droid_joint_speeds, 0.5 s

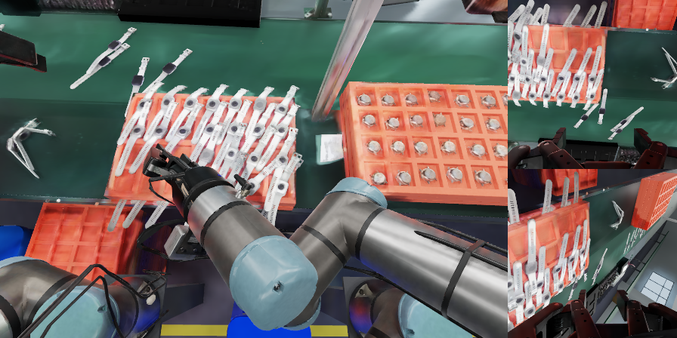R joints 138 -101 137 -186 -97 64, 271 146 297, 67 56 -48, 0 65 76, 45. L joints 72 -127 112 -103 -82 -16, 369 362 410, 49 -1 -87, 0 100 -1, 88. Camera 75 -5 710, 39 1 -92, 1 -100 -1

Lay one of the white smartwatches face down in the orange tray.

[0.28, 0.58, -0.07, -1.19, -0.32, 0.07, 0.49, 0.00, 0.00, 0.00, 0.00, 0.00, 0.00, 0.00]
